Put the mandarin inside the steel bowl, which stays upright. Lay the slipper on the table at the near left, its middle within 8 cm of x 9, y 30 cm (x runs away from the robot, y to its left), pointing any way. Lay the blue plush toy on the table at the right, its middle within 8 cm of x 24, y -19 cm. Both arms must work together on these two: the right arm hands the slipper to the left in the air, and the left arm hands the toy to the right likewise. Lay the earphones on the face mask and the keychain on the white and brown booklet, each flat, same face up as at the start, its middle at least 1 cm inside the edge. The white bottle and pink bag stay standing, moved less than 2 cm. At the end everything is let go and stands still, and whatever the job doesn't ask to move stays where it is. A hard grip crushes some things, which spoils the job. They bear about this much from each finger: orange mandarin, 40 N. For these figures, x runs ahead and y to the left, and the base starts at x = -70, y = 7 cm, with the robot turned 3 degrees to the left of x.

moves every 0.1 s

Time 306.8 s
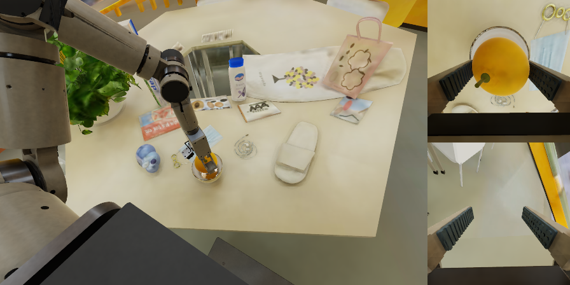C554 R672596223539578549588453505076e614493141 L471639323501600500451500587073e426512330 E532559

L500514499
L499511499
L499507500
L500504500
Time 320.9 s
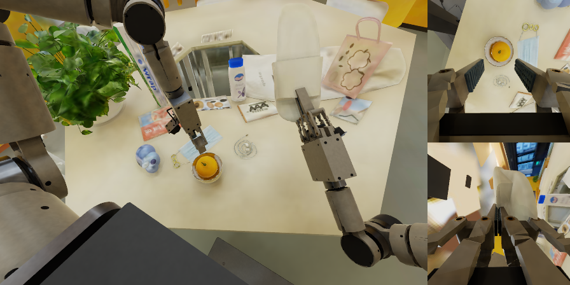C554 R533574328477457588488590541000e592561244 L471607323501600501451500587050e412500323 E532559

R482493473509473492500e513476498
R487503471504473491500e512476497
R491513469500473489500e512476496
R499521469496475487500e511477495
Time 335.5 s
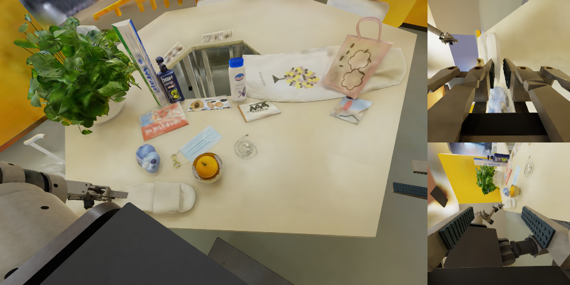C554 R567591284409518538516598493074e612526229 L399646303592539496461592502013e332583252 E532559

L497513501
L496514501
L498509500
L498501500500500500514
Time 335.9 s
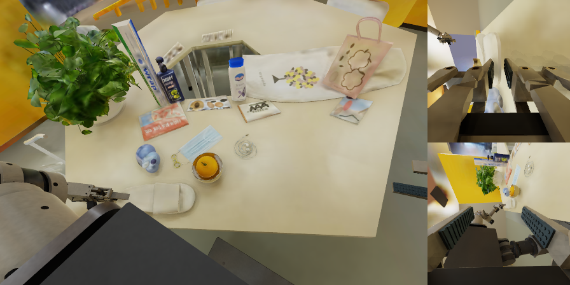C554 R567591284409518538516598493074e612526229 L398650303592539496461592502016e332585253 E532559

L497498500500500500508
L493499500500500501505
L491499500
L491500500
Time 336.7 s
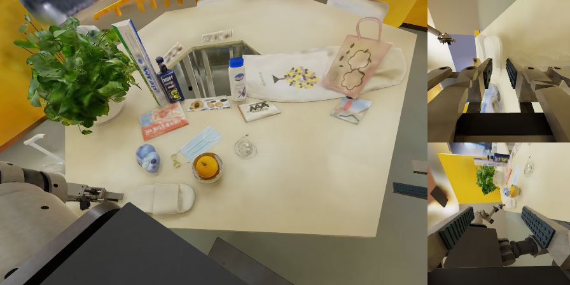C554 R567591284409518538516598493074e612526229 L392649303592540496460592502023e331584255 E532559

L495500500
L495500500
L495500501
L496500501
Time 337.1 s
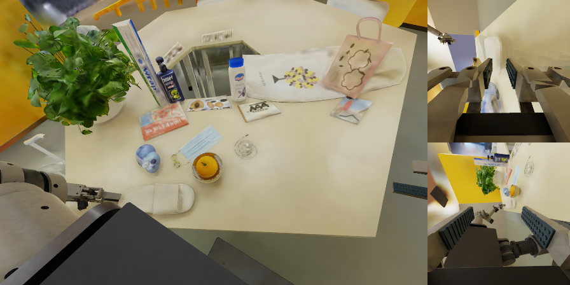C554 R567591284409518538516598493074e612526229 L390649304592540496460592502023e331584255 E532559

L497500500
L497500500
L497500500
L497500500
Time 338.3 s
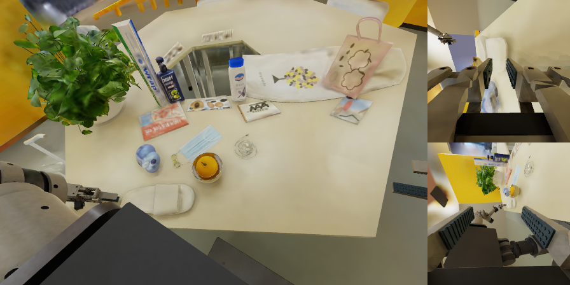C554 R567591284409518538516598493074e612526229 L386649304592540496460592502023e330583257 E532559

L497500500
hold
hold
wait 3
L494478501
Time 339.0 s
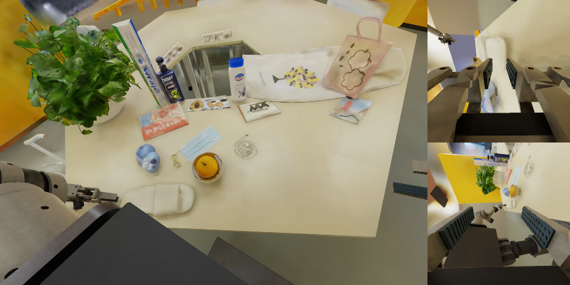C554 R567591284409518538516598493074e612526229 L385647304592540496460592502023e330582256 E532559

L487456501
L491448499500500500540
L498447499500500500540
L499448499500500500540
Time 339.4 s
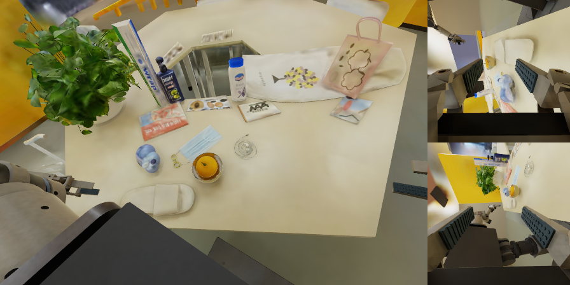C554 R567591284409518538516598493074e612526229 L383624304592539496461592502059e329571252 E532559

L499447500500500500523
L499470500500500501510
L500496499
hold
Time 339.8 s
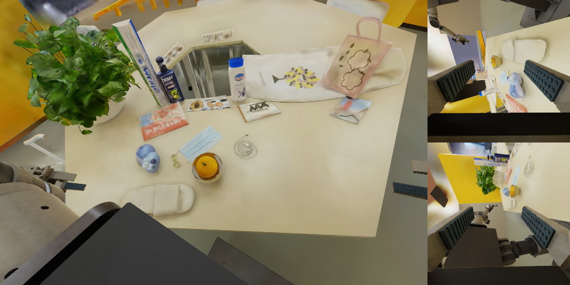C554 R567591284409518538516598493074e612526229 L383614304592540496460592502075e328566250 E532559

hold
hold
L500501500500502501500e499499503
L500503498503507504500e497497510
L500507496506515508500e494494518
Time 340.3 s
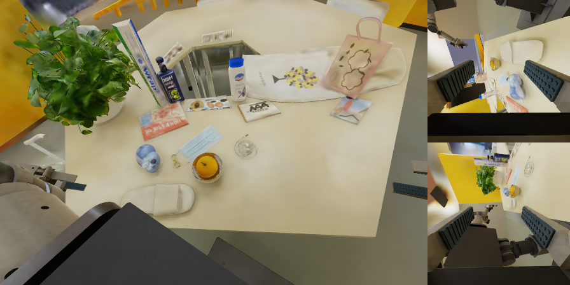C554 R567591284409518538516598493074e612526229 L382615303589544490457590508075e328565253 E532559

L499510496509523511500e492492529
L497513497512529513500e492491536
L493516499515534514500e493491542
L490517503516539514500e495492548
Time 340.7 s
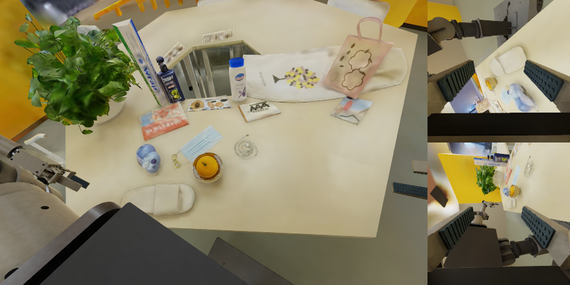C554 R567591284409518538516598493074e612526229 L380622302567565464453575547075e325561269 E532559

L489517510517543513500e499494554
L490518519519547511500e503497558
L493518528520548509500e508501559
L499517535519547506500e513506557
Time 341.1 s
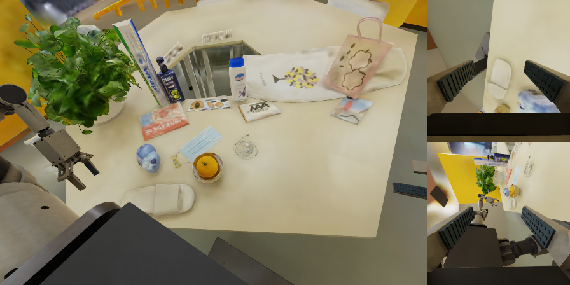C554 R567591284409518538516598493074e612526229 L375630312524586454493549587075e327561292 E532559

L508516542519547504500e519511557
L518514546518546502500e523515554
L528512547518543499500e526518549
L537508545517538497500e527520541
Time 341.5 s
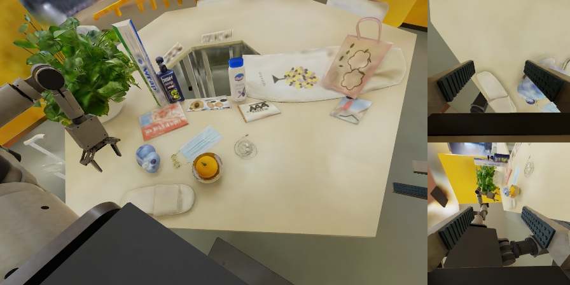C554 R567591284409518538516598493074e612526229 L384636332497597475552523582075e337567314 E532559

L542508537514534496500e529525536
L544506531513529495500e527523528
L540503525511524495500e524520521
L536502519509519495500e521518516
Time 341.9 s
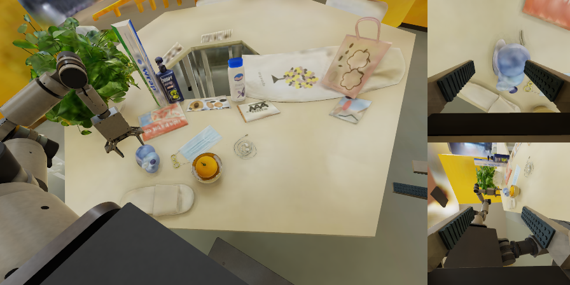C554 R567591284409518538516598493074e612526229 L401638345497600495582505557075e347576325 E532559

L528501512506513496500e516514511
L516500506503507498500e509508506
L506500502501503499500e503503502
hold
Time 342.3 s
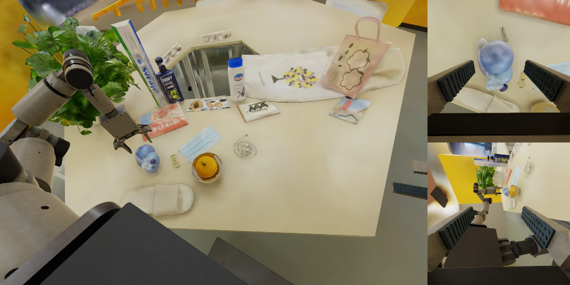C554 R567591284409518538516598493074e612526229 L407638347500600499587500549075e351579328 E532559

hold
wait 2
L500512500e497502496
L496533501500502500500e491505489
L492536500500503500500e490506487
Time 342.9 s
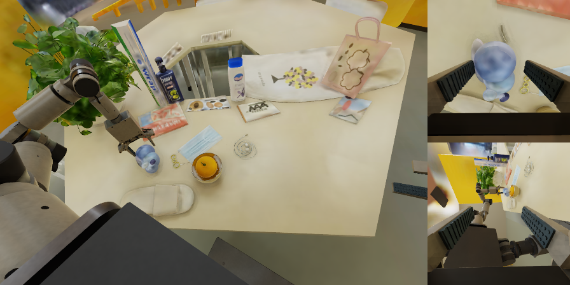C554 R567591284409518538516598493074e612526229 L406646348501600500588500547075e349580325 E532559

L494517498e494503493
L498503498
hold
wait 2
L501504499
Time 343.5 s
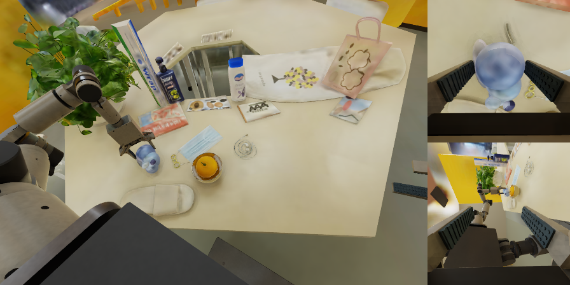C554 R567591284409518538516598493074e612526229 L405649348501600499588500547075e348581324 E532559

L502507498
L501505499
L500502500
L500501500500500501470
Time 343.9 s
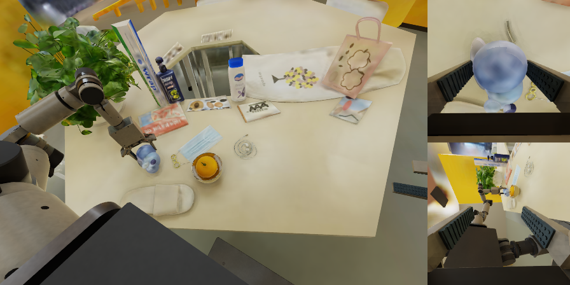C554 R567591284409518538516598493074e612526229 L406651347500600499588500547072e348581324 E532559

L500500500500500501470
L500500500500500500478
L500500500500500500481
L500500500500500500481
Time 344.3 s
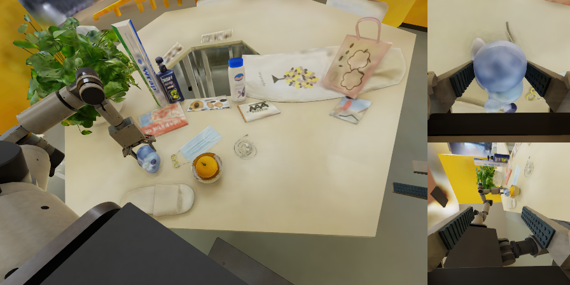C554 R567591284409518538516598493074e612526229 L406651347500600499588500547066e349581324 E532559

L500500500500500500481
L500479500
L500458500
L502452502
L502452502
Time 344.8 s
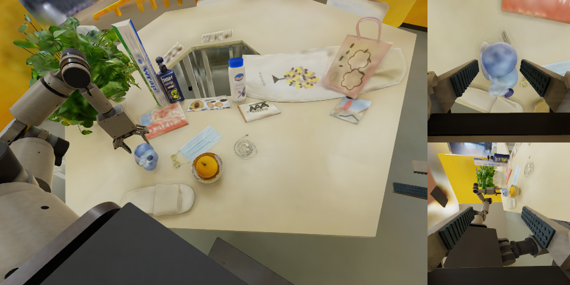C554 R567591284409518538516598493074e612526229 L405634347499600499588501547057e352578328 E532559

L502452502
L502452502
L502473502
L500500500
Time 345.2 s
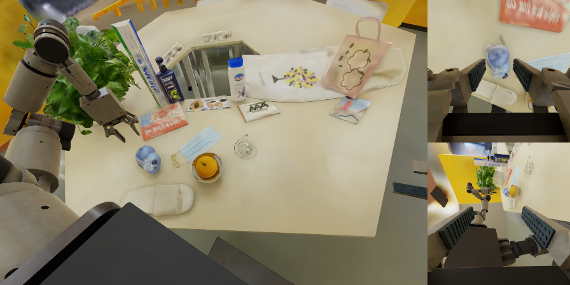C554 R567591284409518538516598493074e612526229 L406620347500600499588501547046e356574333 E532559

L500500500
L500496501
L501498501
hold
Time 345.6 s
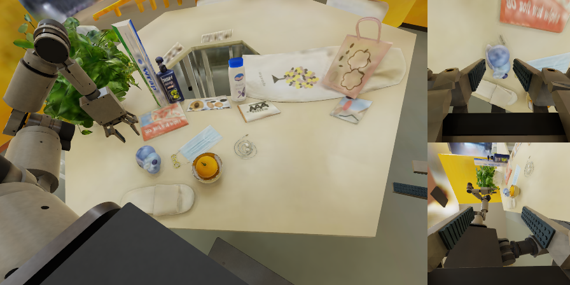C554 R567591284409518538516598493074e612526229 L406620347500600499588501547046e356574333 E532559

hold
L500500500500500500530
L500500500500500500530
L500500500500500500521
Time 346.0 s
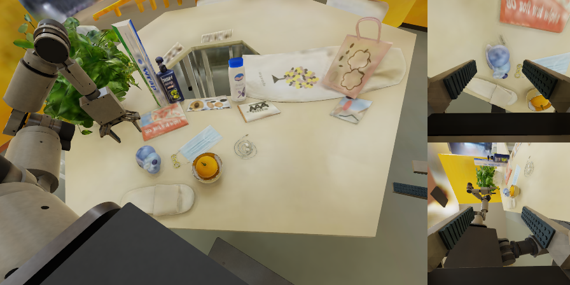C554 R567591284409518538516598493074e612526229 L406620347500600499588501547073e356574333 E532559

L500500500500500500505
hold
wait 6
L501511500500498500500e497504496
L502537499500495500500e489511488
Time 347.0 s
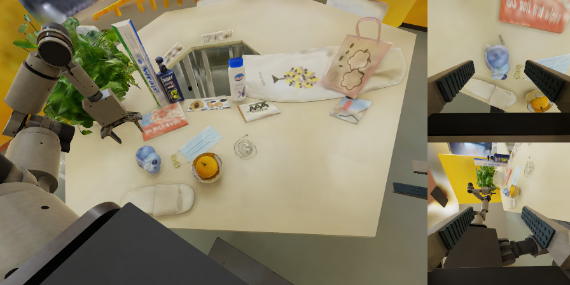C554 R567591284409518538516598493074e612526229 L407624348500600500587500549075e355575332 E532559

L500554496500494500500e483514481
L497544494499496500500e486510484
L496518495e494504493
L498503498
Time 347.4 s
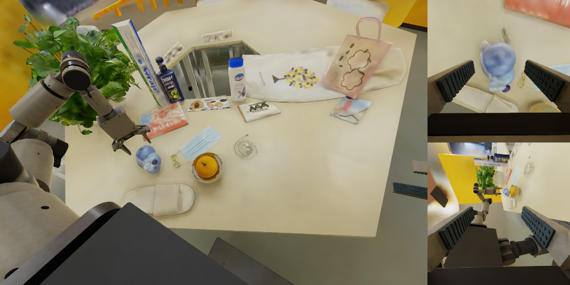C554 R567591284409518538516598493074e612526229 L406638346500600499585500553075e350579327 E532559

hold
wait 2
L501511501e499503498
L501532501e496507493
L499536498e495507491
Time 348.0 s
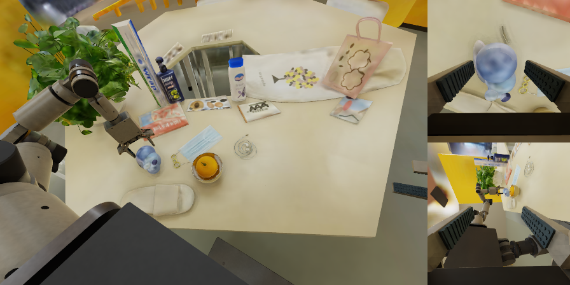C554 R567591284409518538516598493074e612526229 L407646347501600500585499553075e349581325 E532559

L498518497e497503496
L499504499
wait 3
L500501500
L500502500500501500500
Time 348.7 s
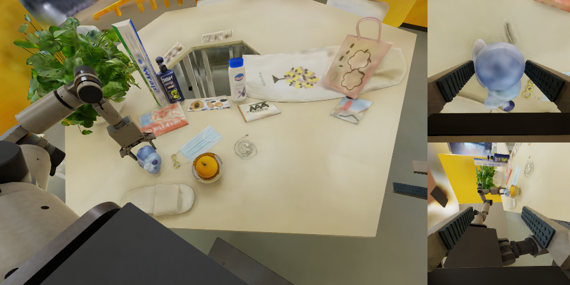C554 R567591284409518538516598493074e612526229 L406649346501600499585500553075e349581324 E532559

L500502499
L500502499
L500503500500501500500
L500503500
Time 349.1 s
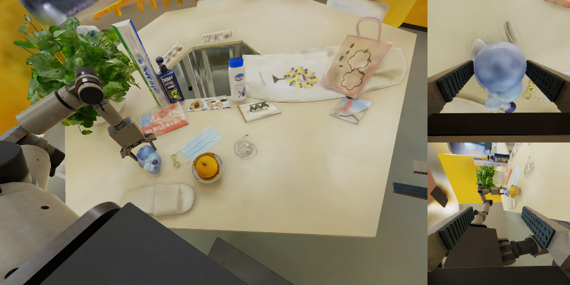C554 R567591284409518538516598493074e612526229 L406650346501600499586500551075e349581324 E532559

L501502499
L501502499
L500502500500501501500
L500502500
